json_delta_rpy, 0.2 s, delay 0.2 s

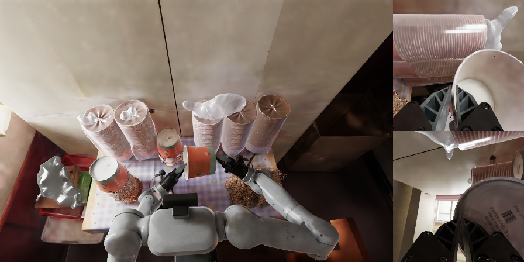R 310 -158 393, 43 85 30, 4 31 -95, 1. L 320 -8 284, 64 -75 18, -14 11 98, 6. Camera -92 -45 1283, 53 -2 -85, -6 -100 -1

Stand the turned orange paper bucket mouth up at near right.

{"right": {"position": {"x": -0.2, "y": 0.9, "z": 0.1}, "rotation": {"roll": -0.1, "pitch": -0.1, "yaw": -0.1}, "grip": 0.23}, "left": {"position": {"x": 0.1, "y": 0.0, "z": 0.4}, "grip": 0.02}}
